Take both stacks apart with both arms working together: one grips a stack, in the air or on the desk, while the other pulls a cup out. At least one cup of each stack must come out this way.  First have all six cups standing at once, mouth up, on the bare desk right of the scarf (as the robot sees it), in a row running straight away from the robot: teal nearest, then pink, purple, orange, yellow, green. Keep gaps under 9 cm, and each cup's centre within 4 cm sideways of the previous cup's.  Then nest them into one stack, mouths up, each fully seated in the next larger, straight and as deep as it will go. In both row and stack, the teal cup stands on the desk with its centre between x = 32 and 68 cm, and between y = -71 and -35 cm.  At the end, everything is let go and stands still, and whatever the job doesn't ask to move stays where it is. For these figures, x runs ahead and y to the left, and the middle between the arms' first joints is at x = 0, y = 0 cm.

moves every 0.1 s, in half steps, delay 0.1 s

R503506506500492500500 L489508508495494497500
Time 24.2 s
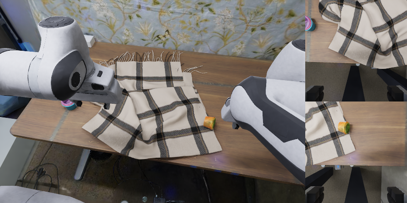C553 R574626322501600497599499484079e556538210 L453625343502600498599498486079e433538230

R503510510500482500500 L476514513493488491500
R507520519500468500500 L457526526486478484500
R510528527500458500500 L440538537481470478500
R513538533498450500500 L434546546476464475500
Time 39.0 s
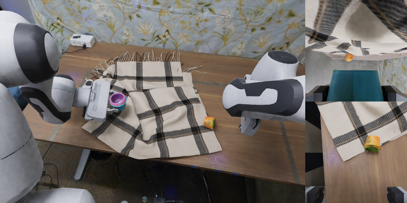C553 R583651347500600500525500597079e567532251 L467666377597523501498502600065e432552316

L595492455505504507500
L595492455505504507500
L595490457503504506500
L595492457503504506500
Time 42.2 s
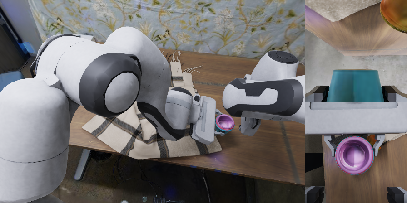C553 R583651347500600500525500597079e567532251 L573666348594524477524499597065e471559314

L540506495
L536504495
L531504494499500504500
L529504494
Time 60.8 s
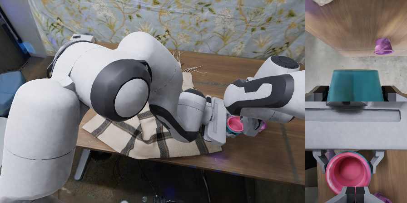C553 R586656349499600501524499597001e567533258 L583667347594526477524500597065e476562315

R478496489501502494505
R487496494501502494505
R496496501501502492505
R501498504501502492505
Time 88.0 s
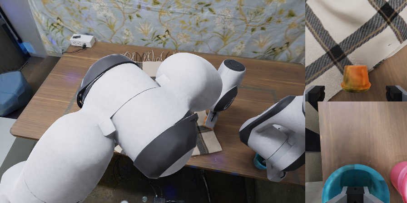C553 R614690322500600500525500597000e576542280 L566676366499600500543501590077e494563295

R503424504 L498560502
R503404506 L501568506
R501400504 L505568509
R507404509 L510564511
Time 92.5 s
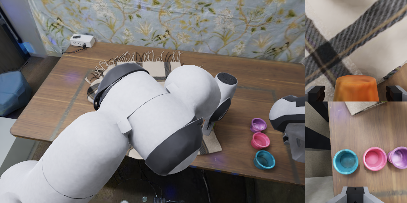C553 R621659328500600500525500597000e573533253 L565691366500600499542500591076e499571299

L502500502502500500491
L502500502502500500491
L502500502502500500495
L503500504502500500491
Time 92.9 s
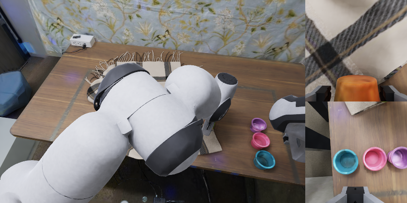C553 R621659328500600500525500597000e573533253 L565691366500600499543501590058e499571298

L503500504502500500491
L503500504502500500491
L503500504502500500491
L503500504502500500495
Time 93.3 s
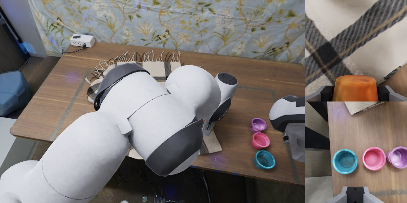C553 R621659329500600500525500597000e573533253 L565691366500600500543501590051e499571298

L503500504502500500495
L502502502500500500495
L500502502500500500506
L502478502497498492500
L502456502494498485500
L508442497488496471500
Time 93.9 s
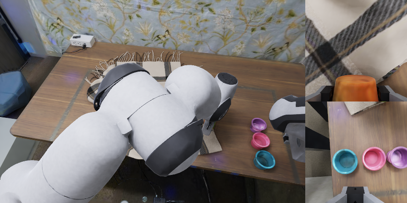C553 R621659329500600500525500597000e573533253 L566690367501600500542499591051e498570299

L509434493480494460500
L508444487477496453500
L506456485477496449500
R487496510 L508468483477496449500
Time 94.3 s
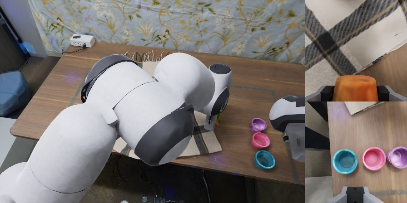C553 R621659329500600500525500597000e573533253 L569682367518598494539499592051e493566301

R475492522 L511478480477496449500
R453484541 L515480480479496450500
R435478557 L520480481479496450500
R421474570 L522480483481494450500
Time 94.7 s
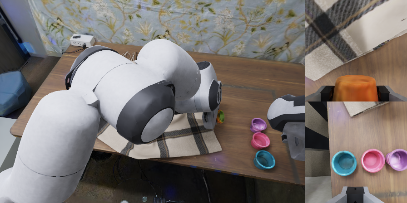C553 R619659331501600501523499597000e573533253 L572679366543589484536500593051e485564308

R415472572 L522480485481494450500
R415474570498504502500 L523484489483494450500
R417478570496506503500 L525488490483494448500
R419488568496506503500 L527490492483494448500
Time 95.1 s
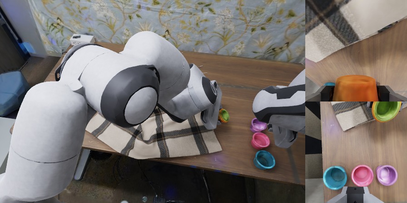C553 R608655341501600502522498598000e571533255 L576676364563574478533500594051e479564314

R419498570496506503500 L529490492482494446500
R421512571496506503500 L531486494482494446500
R425522569494506503500 L532484500484494446500
R445524556494506501500 L529484504488494457500
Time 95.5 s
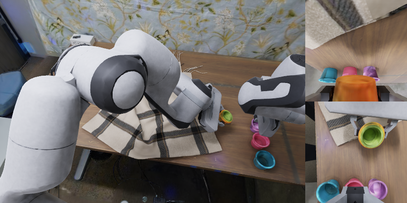C553 R597653349500600503522497598000e569533257 L578675361579556475530500595051e473568321

R453526551494506501500 L527484508491494461500
R458524546494506501500 L528482510491494463500
R460520544496508501500 L527480508491494465500
R461518542496508501500 L526482511492494469500
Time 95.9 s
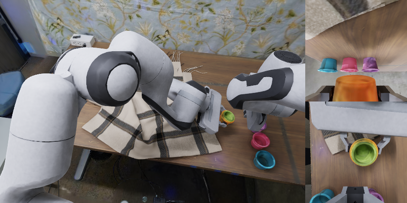C553 R591656355500600502522498598000e567534263 L581674361587542474528501596051e470571325

R466516535496506501500 L522484511494494473500
R470516530496506501500 L520484513494494475500
R474514528496506501500 L518484514497494476500
R473514526498506500500 L516482514497494478500
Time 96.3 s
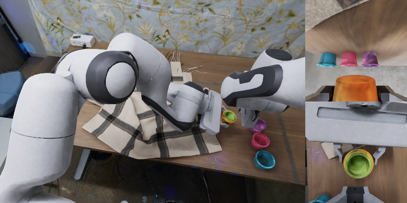C553 R588657358500600502522498598000e566535266 L582674360590534474528501596051e469574327

R471512526498506500500 L516482514497494478500
R471514526498506500500 L516482512497494478500
R473514526498506500500 L516484512497494478500
R477512523498508500500 L514486512497496480500
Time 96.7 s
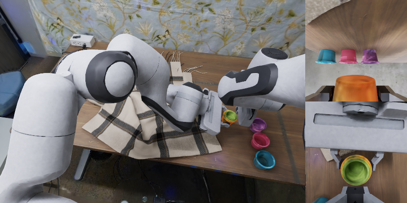C553 R586657360500600501522499598000e566536268 L583673360592530474527501596051e468575328

R480512519498508500500 L512486514498496484500
R484510516498506500500 L512486514498496486500
R486510514498506502500 L510484515500496486500
R486508514498506502500 L510484515500496486500
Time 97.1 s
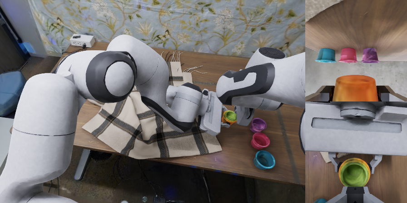C553 R585658361500600501522499598000e565536269 L583673360593527474527502596051e468576329

R486508514498506500500 L508488513498496488500
R488508512 L505494509499496492500
R489508510 L503500504
R495504505
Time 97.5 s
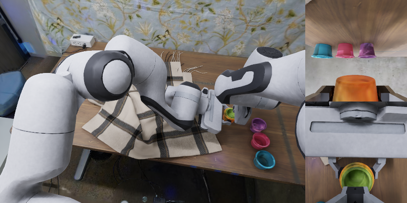C553 R584659362500600501524499597000e565536270 L584671362594522476525500597051e466577331

hold
R502498498
R503496495
R503496495
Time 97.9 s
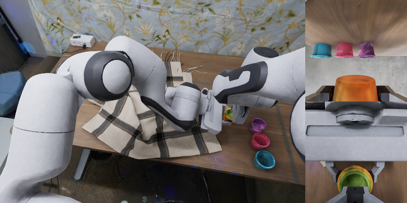C553 R583660363500600500525499597000e564537271 L585671362595521476525500597051e466578331

R503496495
R503496495
R503496495
R504496497
R502496498
R502496498
R500496498
R500496498
R500496498
R500496498
R500496498
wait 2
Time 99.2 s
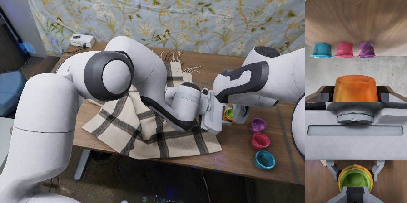C553 R583659363500600500525500597000e565537271 L585671362595521476525500597051e466578331

hold
hold
hold
hold
